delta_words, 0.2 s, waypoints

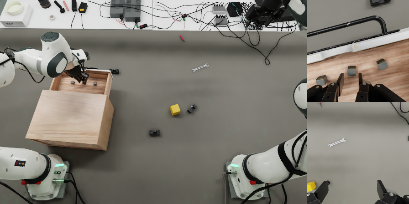R 491 645 665, -3 100 -3, 100 3 4, 89. L -399 916 516, 1 100 -2, 95 -2 -31, 31. Camera 1074, 1 92 39, 100 -1 0

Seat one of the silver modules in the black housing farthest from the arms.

L down 12 tipaway 1 open 1
